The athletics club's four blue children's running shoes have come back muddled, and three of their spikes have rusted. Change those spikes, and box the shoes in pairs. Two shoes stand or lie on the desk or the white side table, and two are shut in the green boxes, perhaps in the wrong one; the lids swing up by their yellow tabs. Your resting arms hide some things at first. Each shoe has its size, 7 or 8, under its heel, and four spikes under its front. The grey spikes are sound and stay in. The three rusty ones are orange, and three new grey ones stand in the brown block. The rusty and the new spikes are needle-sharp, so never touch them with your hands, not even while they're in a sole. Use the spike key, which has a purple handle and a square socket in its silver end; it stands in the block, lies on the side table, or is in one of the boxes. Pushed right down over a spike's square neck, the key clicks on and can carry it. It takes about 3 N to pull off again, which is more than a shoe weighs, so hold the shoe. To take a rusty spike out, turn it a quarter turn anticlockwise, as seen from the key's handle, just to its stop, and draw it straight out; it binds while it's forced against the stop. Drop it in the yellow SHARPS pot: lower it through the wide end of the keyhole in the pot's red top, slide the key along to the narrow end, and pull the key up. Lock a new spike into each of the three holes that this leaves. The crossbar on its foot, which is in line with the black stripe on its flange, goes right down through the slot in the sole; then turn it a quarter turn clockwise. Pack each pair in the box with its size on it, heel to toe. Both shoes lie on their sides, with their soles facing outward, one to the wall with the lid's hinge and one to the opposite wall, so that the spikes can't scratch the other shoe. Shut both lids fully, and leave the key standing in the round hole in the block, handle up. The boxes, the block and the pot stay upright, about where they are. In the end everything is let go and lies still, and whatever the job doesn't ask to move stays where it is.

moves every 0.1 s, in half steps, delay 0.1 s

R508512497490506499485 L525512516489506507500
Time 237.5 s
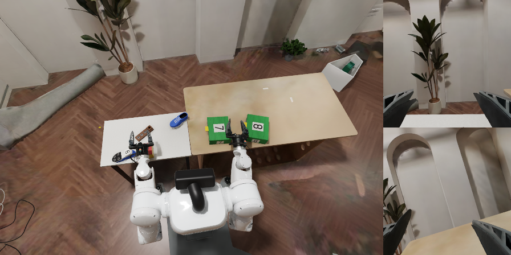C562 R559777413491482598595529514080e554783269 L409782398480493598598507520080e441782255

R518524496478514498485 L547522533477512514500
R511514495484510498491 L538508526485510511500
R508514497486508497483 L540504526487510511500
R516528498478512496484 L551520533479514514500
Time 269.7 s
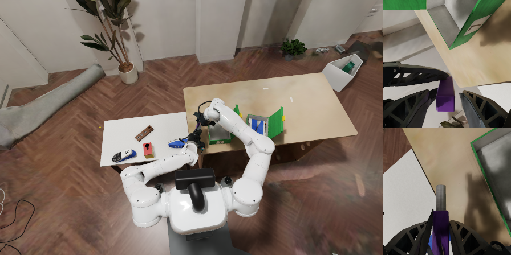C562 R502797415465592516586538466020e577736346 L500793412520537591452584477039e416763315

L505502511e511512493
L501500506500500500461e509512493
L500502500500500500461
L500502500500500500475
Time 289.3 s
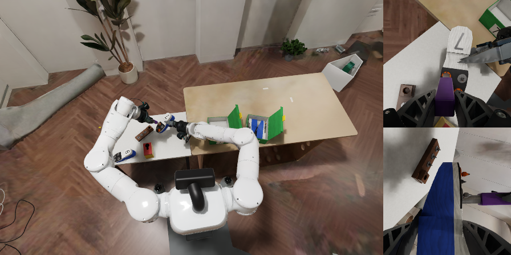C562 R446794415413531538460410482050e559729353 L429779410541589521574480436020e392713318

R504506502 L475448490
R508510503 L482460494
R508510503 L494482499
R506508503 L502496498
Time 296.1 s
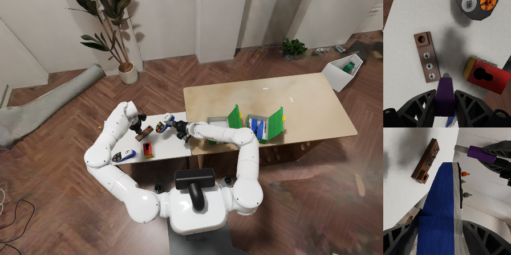C562 R447795415413532538459410482050e559729353 L404794400500600504557503418020e395708321

L480532542498476498490
L487522527498484500490
L492522517498490500490
L495522514498492498490
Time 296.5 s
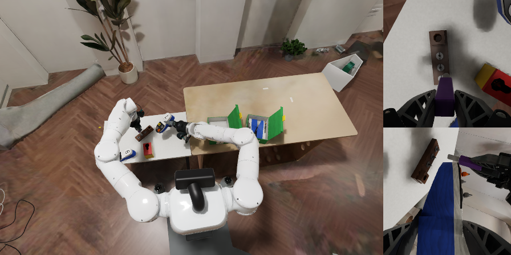C562 R447795415413532538459410482050e559729353 L400798406500600503567502426020e401712328

L495524512498494500490
L497520510498494500490
L501518510
L499516508500496498490
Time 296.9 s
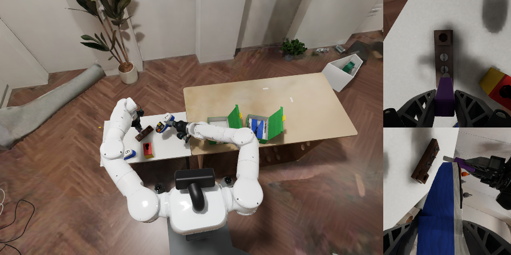C562 R447795415413532538459410482050e559729353 L399802408500600502570501428020e404715331

L499514508500496498490
L497514508500496500490
L499512508500496500490
L502508504
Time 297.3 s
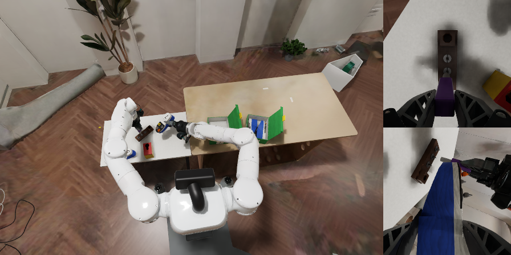C562 R447795415413532538459410482050e559729353 L398804410500600502572501430020e406717332

L502504502
hold
hold
hold
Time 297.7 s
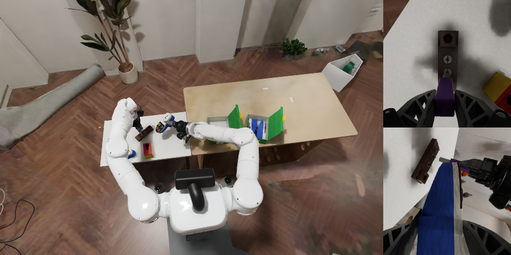C562 R447795415413532538459410482050e559729353 L398805410500600502572501431020e408716333

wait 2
Le513474509
Le528452519
L482492498499502508490e542442526
L478490502499502508490e552448527
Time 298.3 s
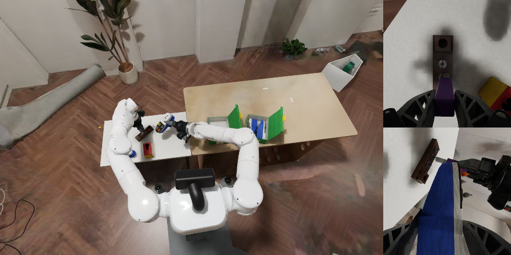C562 R447795415413532538459410482050e559729353 L401807409504600501573497431020e410713335

L479484512503502508490e567452533
L479474528509504509490e583452536
L475468534511502511490e568458529
L470464537513502511490e552466521
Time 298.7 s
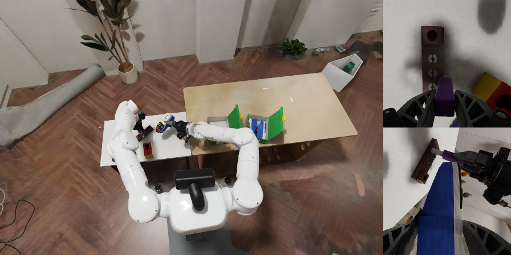C562 R447795415413532538459410482050e559729353 L403810405506600495573492432020e417709339

L468458541515502511490
L468460541515502511490
L478464538513502507490
L482468536513502507490
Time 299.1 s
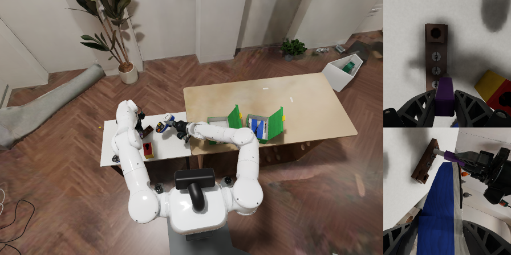C562 R447795415413532538459410482050e559729353 L401809405504600496573494431020e421707340

L482468536513502507490
L485468535512502505490
L482466536512502505490
L486476525510500505490
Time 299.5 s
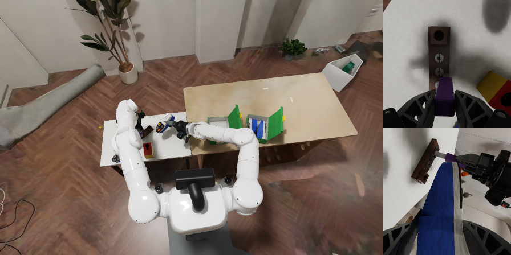C562 R447795415413532538459410482050e559729353 L400807408502600499572498431020e421706341

L491488513506500505490
L498494504
L498496504
L500496504
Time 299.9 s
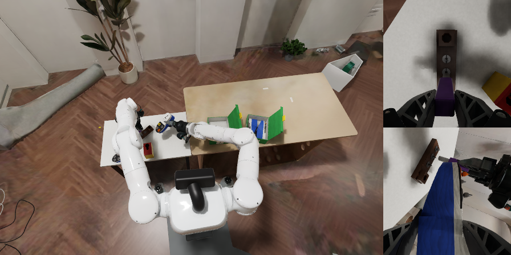C562 R447795415413532538459410482050e559729353 L399805410500600501572500431020e422705341

hold
hold
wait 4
L502506498
L502512498
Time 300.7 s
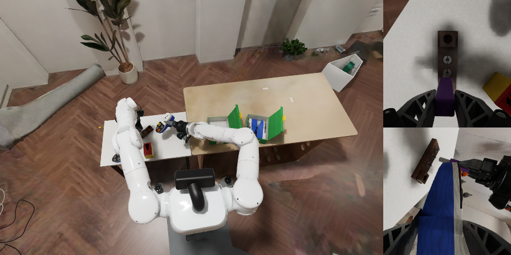C562 R447795415413532538459410482050e559729353 L398805410500600501572501431020e422705341

L504510496
L502512498
L502512498
L502514498
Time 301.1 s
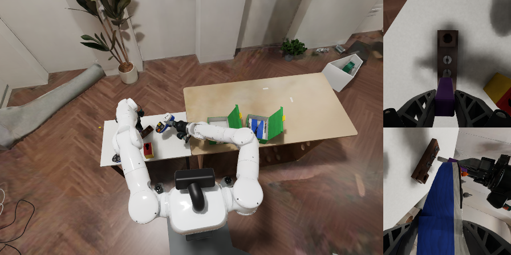C562 R447795415413532538459410482050e559729353 L399807410500600501572501431020e422706341

L502514498
L502510500
L502506500
hold
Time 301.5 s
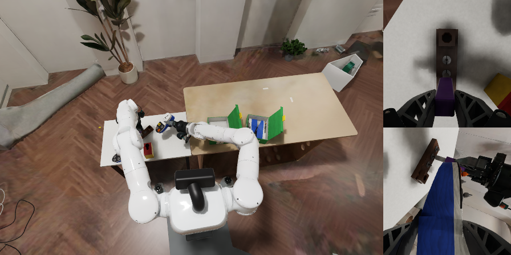C562 R447795415413532538459410482050e559729353 L399808410500600501572501431020e422707341

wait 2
L502508500
L500512500
L500516500
L500516500
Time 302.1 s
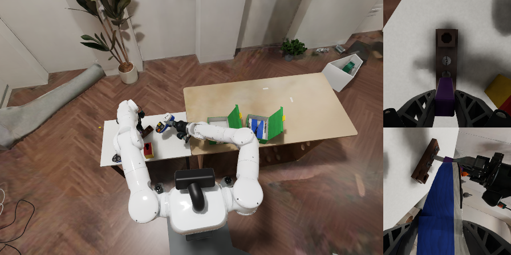C562 R447795415413532538459410482050e559729353 L399810410500600501572501431020e422708341

L500510500
L500504498
L500494498
L500486498
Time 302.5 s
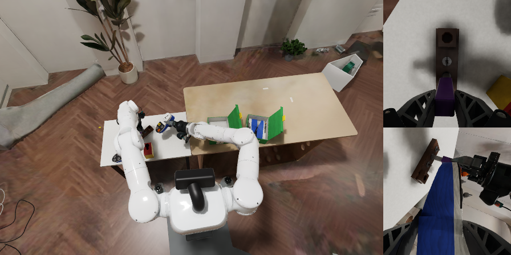C562 R447795415413532538459410482050e559729353 L399811410500600501572501431020e422708341

L500472500
L498464500
L496454498
L496446498
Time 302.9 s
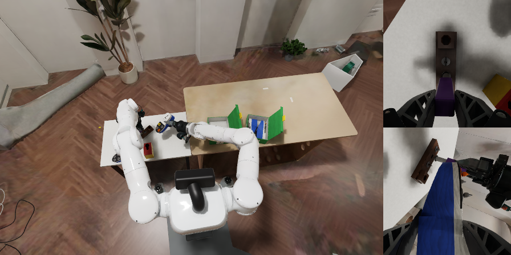C562 R447795415413532538459410482050e559729353 L400805410501600501572501430020e422705341

L496462500
L496484500
L496500496
L496500496
